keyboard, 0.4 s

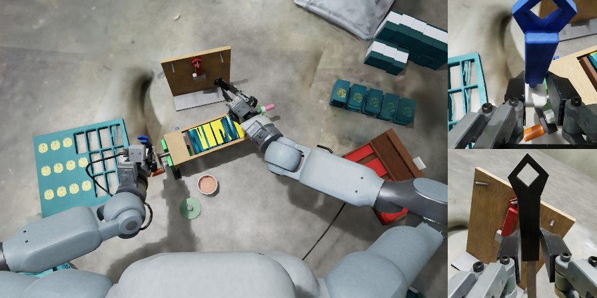R 5 997 428, -51 30 81, 72 -37 59, 20. L -235 1050 252, -1 70 71, 100 0 1, 20. Camera 1329, 0 97 23, 100 0 0

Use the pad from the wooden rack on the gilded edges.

R> f35 w34 k3 e12 j10 x19 L> x20
